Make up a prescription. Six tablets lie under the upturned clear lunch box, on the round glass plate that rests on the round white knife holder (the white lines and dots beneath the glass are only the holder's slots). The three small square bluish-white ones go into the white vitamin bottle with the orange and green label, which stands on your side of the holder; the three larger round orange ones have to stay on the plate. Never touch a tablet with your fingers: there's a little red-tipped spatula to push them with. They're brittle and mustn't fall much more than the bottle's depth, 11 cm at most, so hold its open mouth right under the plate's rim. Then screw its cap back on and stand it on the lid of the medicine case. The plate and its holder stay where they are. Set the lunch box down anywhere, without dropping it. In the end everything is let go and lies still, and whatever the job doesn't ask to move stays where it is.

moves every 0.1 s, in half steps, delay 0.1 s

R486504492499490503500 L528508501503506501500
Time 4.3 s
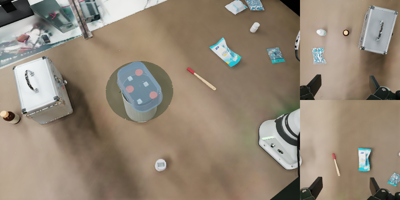C566 R574610423501600493584503554088e631558326 L359603302502600503581497559087e406557193

R472510483500480504500 L557516500505512502500
R461514476499472507500 L585524501508518502500
R465514478499476507500 L576520492507516501500
R463514475499474510500 L581518485508518502500
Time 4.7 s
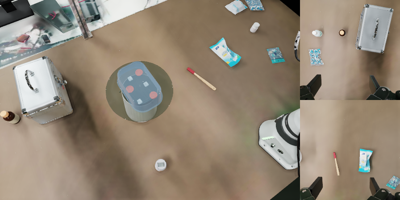C566 R570611421501600492579504562088e631558325 L367606304501600504584497554087e408557191

R460514474500472512500 L582518482510518501500
R456514470501468513500 L592522484512520500500
R465510474500476512500 L575518483511518499500
R466510468500474512500 L577520482511518499500
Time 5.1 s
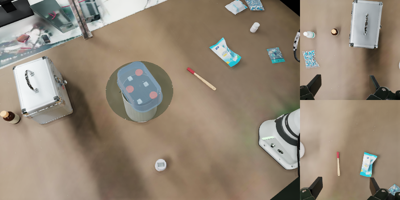C566 R564614418499600492569507572088e630558325 L379609304500600507588497546087e412555185

R465508467501472513500 L581520485511520499500
R461510462501468513500 L591524486513522499500
R470506466500476512500 L575518486511516499500
R469508465500474512500 L578520484511518499500
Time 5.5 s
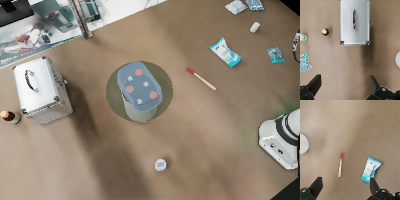C566 R559616415496599491558510581088e630558324 L390612304500599511592496538087e416554180

R466508464501472513500 L581520485511518499500
R461510462501468513500 L592522488512522500500
R470506466500476512500 L575516486511516499500
R467506466500476512500 L576516485511518499500
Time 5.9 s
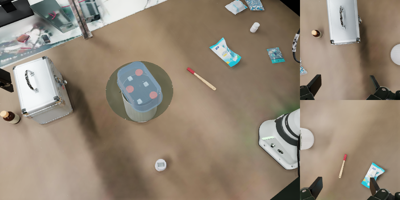C566 R554618412494599489546512588088e630558324 L402616304500599514595495530087e419554176

R465506467501474513500 L577518487511518499500
R462508464501470513500 L587520488512520498500
R471506468501476511500 L571516488511516499500
R468508467500474512500 L575516486511518499500
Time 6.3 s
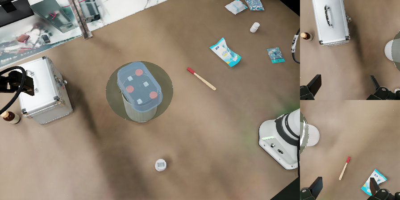C566 R549619408492599488533514593088e629558323 L413619305501598517597495522087e421554173

R465508467501472513500 L576516485511520499500
R460510465499468514500 L587520488511522499500
R469508469500476512500 L570514486511516499500
R467508470500476512500 L573516487511518499500
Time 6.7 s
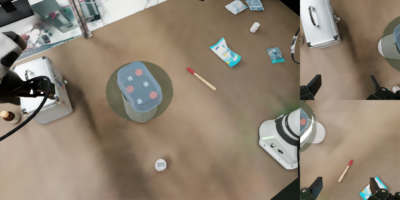C566 R544621405490599486519515597088e628558323 L425623305502598520599495513087e423554170

R463510470501474513500 L576516488511518499500
R457512467499470514500 L585518487512520500500
R467510473500476512500 L568514487511516499500
R464510472500474512500 L570514486511518499495
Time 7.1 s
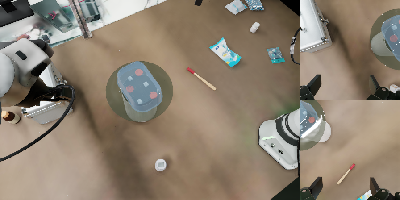C566 R539623401488598485506516599088e628558322 L436626305503597524600496504087e424554169

R460512474500472512500 L573514487511518499495
R454514471498468513500 L585516487511520499495
R460512477498476513500 L568512487509516500500
R458514478498476513500 L569514489511518499500
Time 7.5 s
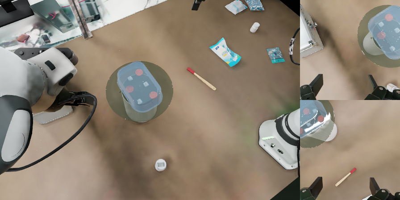C566 R535624397487598483491516598088e627558322 L448629304505596527600496496083e425554168

R455514477498474513500 L573516492511518499500
R453514473498470513500 L583520493511520499500
R461510478499476510500 L567516493508516498500
R456510479500474512500 L569518496508518498500
